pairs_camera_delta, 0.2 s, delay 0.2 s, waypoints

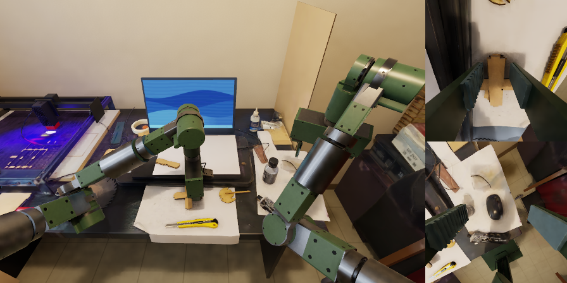R 289 44 572, 14 59 80, 86 32 -39, 86. L -53 158 634, 0 77 64, 12 64 -76, 36. Base. Head 0 40. Camera 559, 0 -77 -64

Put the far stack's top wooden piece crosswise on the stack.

R: position x=+0 y=+0 z=+0 rotation rx=-0.6 ry=-0.3 rz=+0.2 | L: position x=+0 y=-5 z=-5 rotation rx=+0.1 ry=-0.1 rz=+0.0 grip=-1 | base forward=+0 left=+0 turn_left=+0.0
